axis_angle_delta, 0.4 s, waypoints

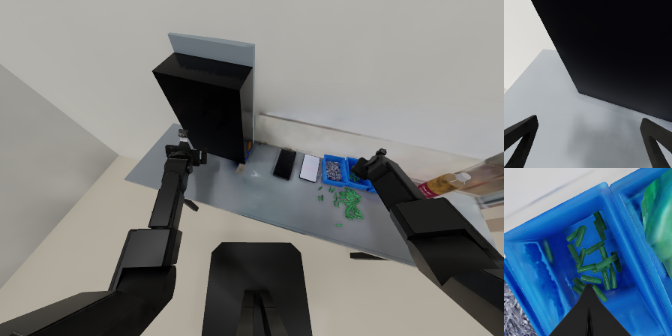R 552 -458 37, 31 -13 -94, -63 -77 -10, 0. L 608 288 146, 84 13 -53, 4 -98 -18, 99. Base. Camera 219 27 655, 51 0 -86, 0 -100 0

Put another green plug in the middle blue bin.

right position: -0.2 0.0 0.6; rotation: -0.12 0.50 -0.86 1.7; gripper: 2.3
left gripper: 9.9
base: 0.0 0.0 0.0
